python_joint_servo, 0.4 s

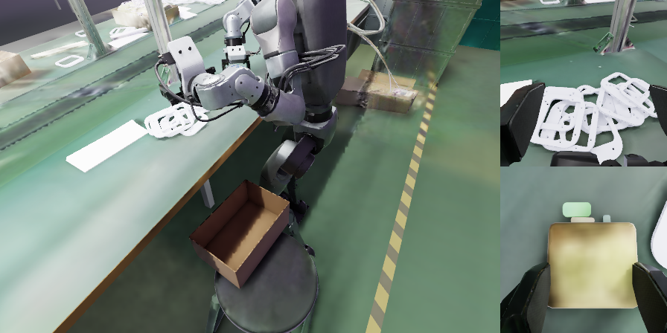R joints -86 -28 80 -11 20 35 58, 176 50 15, -27 32 -91, 75 66 1, 54. L joints 12 18 79 -41 -24 50 -82, 153 285 142, 91 -33 -26, -33 -94 4, 82. Camera -294 632 424, 41 -54 -73, -82 -57 -4
right.servo_j([-1.509, -0.497, 1.402, -0.184, 0.350, 0.606, 1.004])
right.gripper.move(0.054)
left.servo_j([0.209, 0.308, 1.375, -0.717, -0.414, 0.872, -1.438])
left.gripper.move(0.082)

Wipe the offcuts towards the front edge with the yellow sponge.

right.servo_j([-1.414, -0.276, 1.270, -0.380, 0.497, 1.168, 0.715])
right.gripper.move(0.013)
